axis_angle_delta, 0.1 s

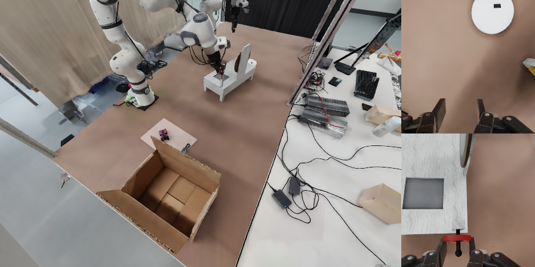R 488 -258 261, 22 33 -92, 95 -27 13, 33. L 319 336 270, 0 0 -100, 52 -86 0, 44. Camera 853 -1111 864, -31 50 -81, 86 51 -2

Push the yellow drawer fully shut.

right position: 0.0 0.0 0.1; rotation: -0.06 0.70 0.71 0.1; gripper: 0.6
left position: 0.0 0.0 0.0; gripper: 4.4
